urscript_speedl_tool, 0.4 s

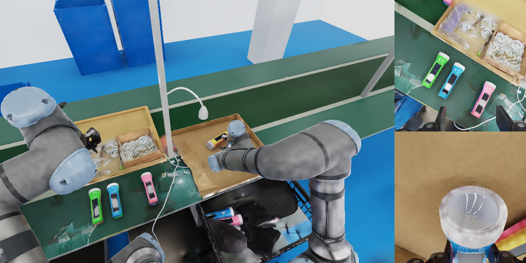R 223 907 808, 13 85 51, -97 0 25, 42. L -335 520 390, -14 93 34, 60 -19 78, 60. Camera 962, 1 72 70, 100 -1 0

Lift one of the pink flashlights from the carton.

speedl(in_tool([0.000, -0.001, -0.003, 0.00, 0.00, 0.00]), a=5) # right
rq_move(252) # right
speedl(in_tool([0.000, 0.000, 0.000, 0.00, 0.00, 0.00]), a=5) # left
rq_move(81) # left
